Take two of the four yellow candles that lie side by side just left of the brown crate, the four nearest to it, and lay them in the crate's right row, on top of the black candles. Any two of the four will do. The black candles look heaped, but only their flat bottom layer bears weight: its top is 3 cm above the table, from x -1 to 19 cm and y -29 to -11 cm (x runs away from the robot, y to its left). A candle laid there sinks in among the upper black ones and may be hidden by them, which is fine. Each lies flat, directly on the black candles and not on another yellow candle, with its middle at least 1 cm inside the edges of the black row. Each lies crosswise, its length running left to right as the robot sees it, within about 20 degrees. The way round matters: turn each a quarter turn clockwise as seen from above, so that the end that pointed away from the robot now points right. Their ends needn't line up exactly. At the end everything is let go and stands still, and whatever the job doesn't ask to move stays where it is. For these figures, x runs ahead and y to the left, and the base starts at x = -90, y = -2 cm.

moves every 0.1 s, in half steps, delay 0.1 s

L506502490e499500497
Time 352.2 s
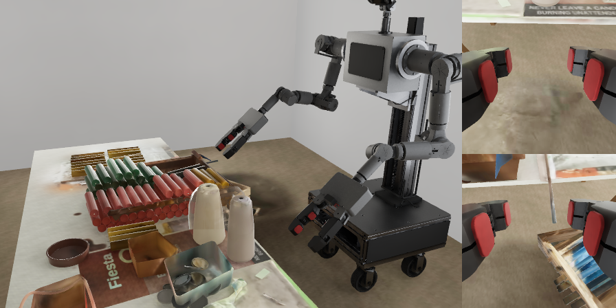C520 R489697801430566475466500594106e625641862 L567710600430564468460503592106e710643657 E500541

R497494497 L519508469500496494500e495498487
R497494497 L541512432499492487500e489494474
R499494497 L562512402499490482500e486490460
R498496499 L582508380498488478500e484486450
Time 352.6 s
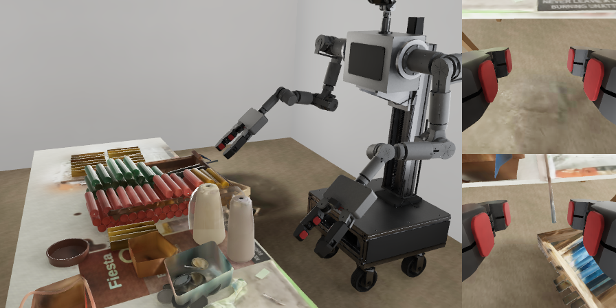C520 R489697801430567475466499594106e625641862 L573712589435567464458507590106e709642653 E500541

L596500371500486474500e479482440
L609488372504488474500e476476432
L612472384509490473500e476470427
L611456403512492475500e477462424
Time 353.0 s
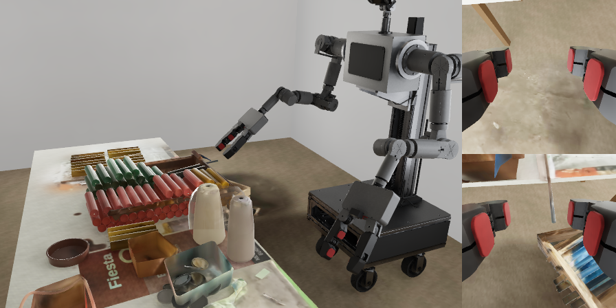C520 R489697801430567475466499594106e625641862 L595711560453578459452516586106e706637641 E500541

L605440428516498481500e479458424
L596424455519504486500e485454427
L580410483521510491500e486448429
L564394507521516496500e487444432
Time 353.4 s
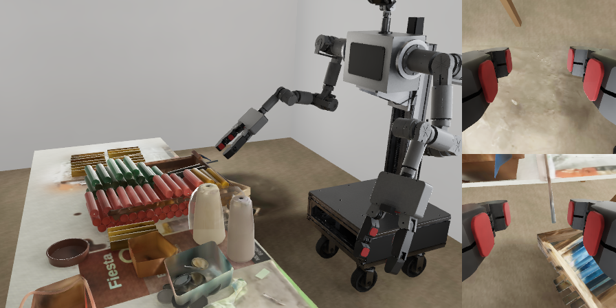C520 R489697801430567475466499594106e625641862 L618697545465588468454514588106e702628625 E500541

L552384526521522502500e490442435
L542378541517526505500e496442442
L536378549513530510500e499444450
L532382554510534513500e500448457
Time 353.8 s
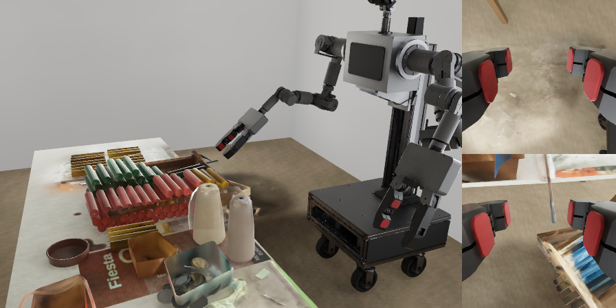C520 R489697801430567475466500594106e625641862 L629673549460590485469502595106e700616612 E500541

L529392555506534511500e502452464
L527406550503530510500e504458469
L526424543501526509500e505468478
L521446534499520508500e503478486
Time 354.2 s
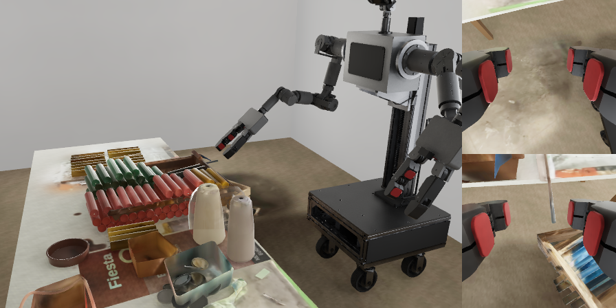C520 R489697801430567475466500594106e625641862 L636650559450587498493498600106e701607605 E500541

L510468523500512504500e501488492
L503490514e500494496
L499498508
L500502506
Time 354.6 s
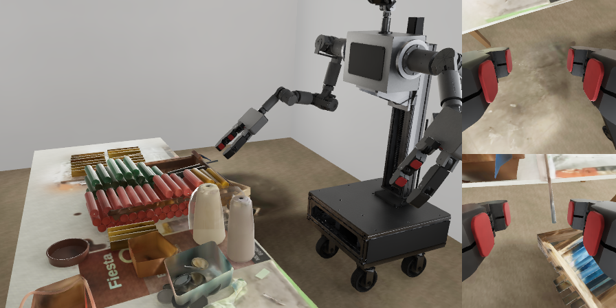C520 R489697801430567475466500594106e625641862 L638645561448585500497498600106e702604603 E500541

L500502506
L499502508
L499500508
L500500504
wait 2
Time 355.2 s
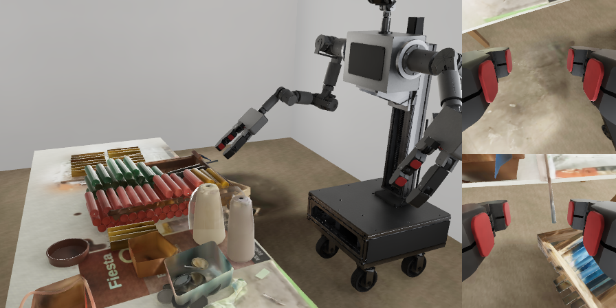C520 R489697801430567475466500594106e625641862 L638646562448585501498498600106e701604603 E500541

hold
B505502496
B509504492
B514506489
B518507486
B519508485
B520509484
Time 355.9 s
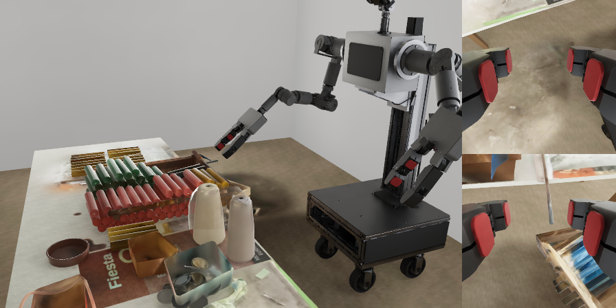C520 R487697802429567476467500595106e624641861 L632646561448586502499497600106e697604601 E500541

B519509484
B519509483
B519509483
B519509483
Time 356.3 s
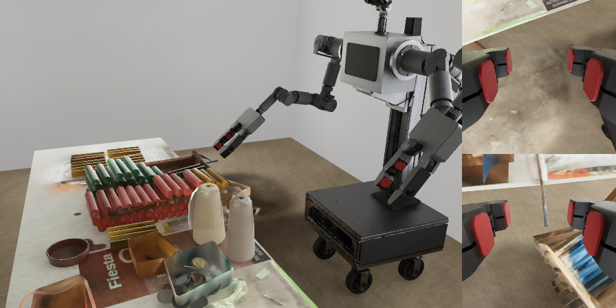C520 R484697805429567478471500596106e623641859 L621646559448586504503497600106e687604597 E500541

B519509484
B520509484
B520509484
B520509484
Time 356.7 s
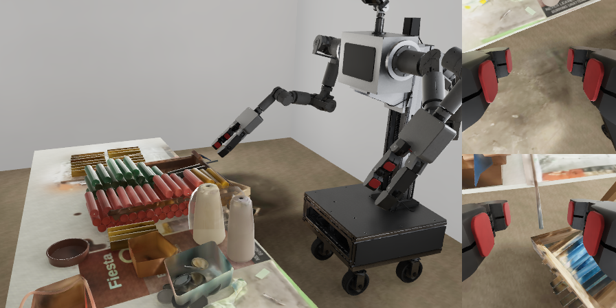C520 R482697807428567480473500596106e622641858 L613646558448586505505497600106e680604594 E500541

B519509483
B519509483
B519509483
B519509484
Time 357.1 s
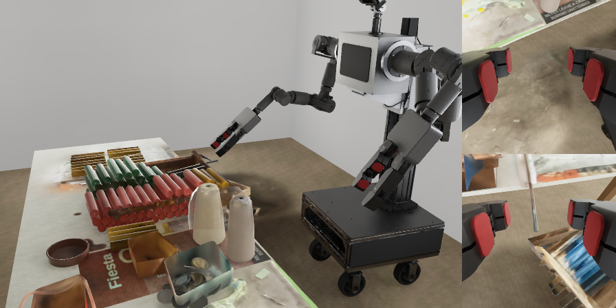C520 R479697810427567482476500597106e621641856 L603646557449586506508497600106e671604591 E500541

B519509484
B519509484
B519509483
B519509483
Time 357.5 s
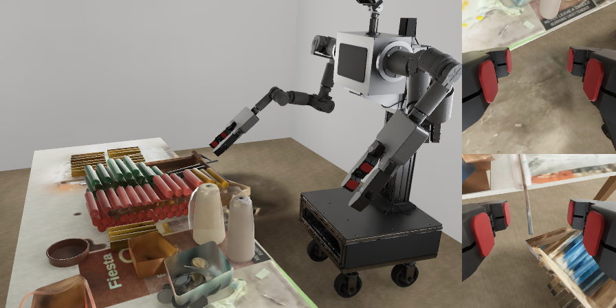C520 R477697812427567485479500598106e620641854 L592646556449586508511497599106e661604588 E500541

B519509483
B519509483
B519509484
B519509484
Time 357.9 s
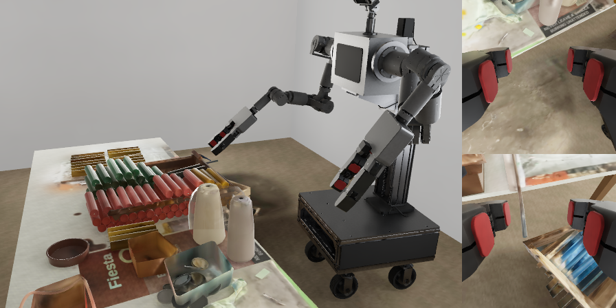C520 R475697815426567487482500598106e619641853 L582646555449586510514497599106e652604585 E500541

B520509484
B520509484
B520509483
B519509483
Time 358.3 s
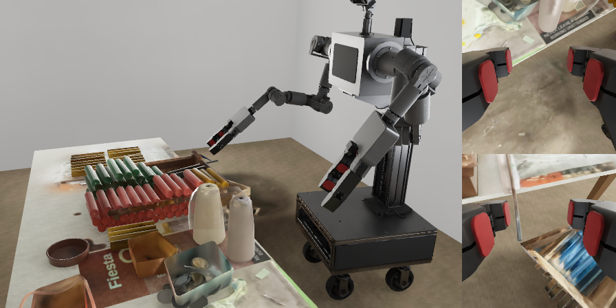C520 R472697818426567489484500599106e618641852 L574646555449586511517497599106e644604583 E500541

B519509483
B519509483
B519509484
B519509484
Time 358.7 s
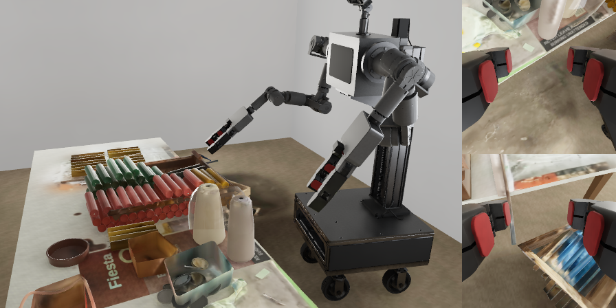C520 R470697821426567491487500599106e617641850 L564646555450586512520497598106e635604581 E500541

B519509484
B519509483
B519509483
B519509483
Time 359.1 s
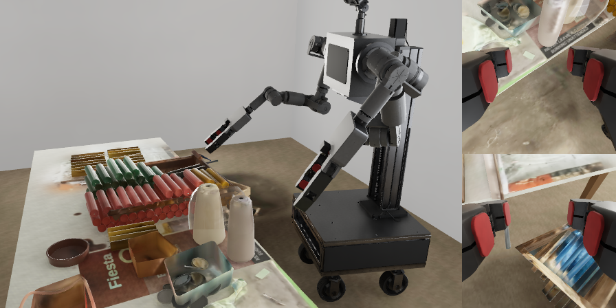C520 R468697824426567493491500600106e615641849 L553646556450586514523497597106e625604579 E500541

B519509484
B519509484
B519510484
B519510483
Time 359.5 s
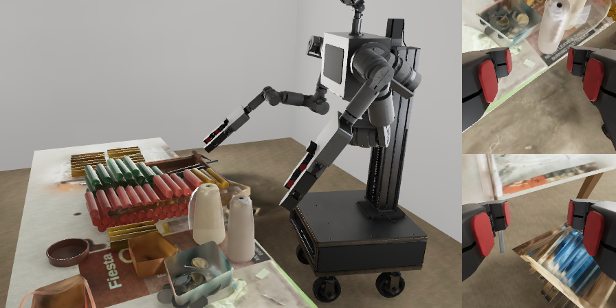C520 R466697826425567495493500600106e614641848 L544646556450586515525497597106e617604578 E500541

B519510483
B519509483
B519509483
B519509484
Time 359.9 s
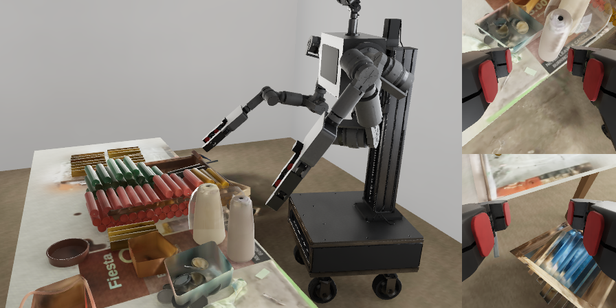C520 R464697830425567498496500600106e613641846 L533646557451586517529497596106e606604576 E500541

B519509484
B518509484
B518509484
B518509483
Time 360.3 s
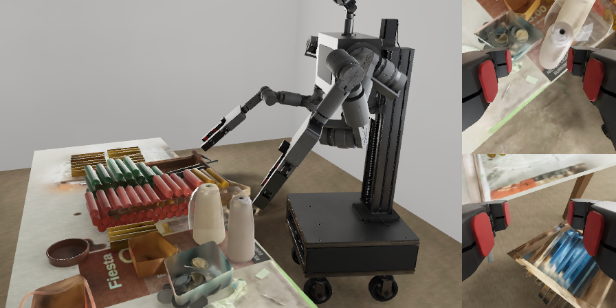C520 R462697833425567500499500600106e611641845 L523646558451586518531497595106e597604576 E500541

B519509483
B519509483
B519510483
B519510484
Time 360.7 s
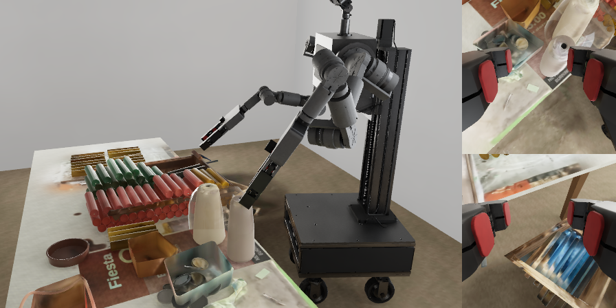C520 R461697836425567502502500600106e610641844 L514646560452586520534497594106e588604575 E500541

B519510484
B519509484
B519509484
B519509483
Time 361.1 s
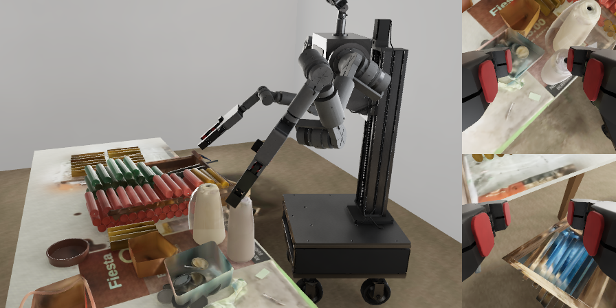C520 R459697839425567504505500600106e608641842 L504646561453586521537497593106e579604574 E500541

B519509483
B519509483
B519509483
B518509484
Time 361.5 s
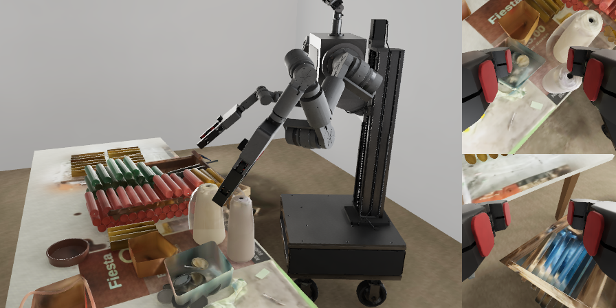C520 R458697842426567506508500600106e607641841 L495646563453586522539497592106e571604574 E500541

B518509484
B519509484
B519509484
B519508483
